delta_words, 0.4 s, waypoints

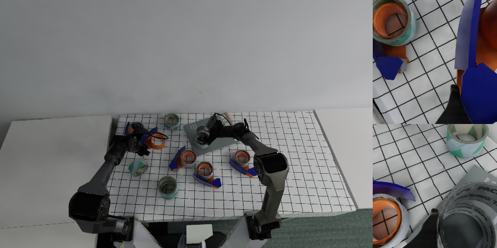R 91 950 532, -66 66 36, 48 1 88, 83. L -220 910 429, 9 93 37, 86 11 -49, 43. Camera 1066, 0 85 52, 100 0 0

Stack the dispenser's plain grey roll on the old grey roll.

R left 3 down 17 near 1 tipright 2 close 41 L right 0 tipaway 0 close 43
